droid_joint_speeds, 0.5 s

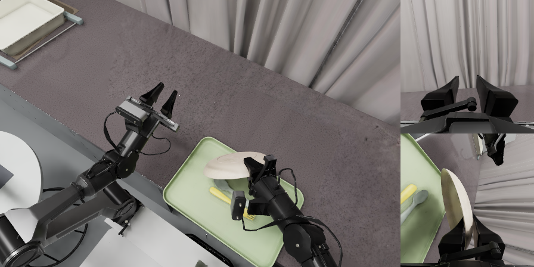R joints 49 69 -51 36 11 -119, 248 17 185, 52 75 -41, 38 22 90, 11. L joints -8 42 -18 -19 -34 22, 279 290 248, 98 3 22, 5 -100 -8, 37. Camera -14 -10 802, 38 26 -89, 55 -83 0

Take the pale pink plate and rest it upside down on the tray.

[0.21, -0.12, 0.25, -0.13, -0.27, 0.00, 1.00, -0.01, -0.01, 0.00, -0.01, 0.00, 0.01, 0.62]
